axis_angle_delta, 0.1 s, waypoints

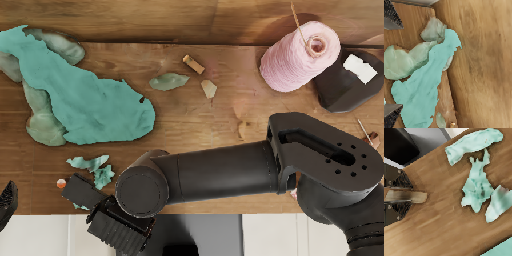R 184 87 26, -1 -1 -100, 87 -50 -1, 19. L 270 341 208, 79 -20 -58, -26 -96 -4, 108. Camera 306 -3 708, 7 -4 -100, -1 -100 4

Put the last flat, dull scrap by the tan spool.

right position: 0.4 0.2 3.6; rotation: 0.68 -0.64 0.35 0.8; gripper: 0.0
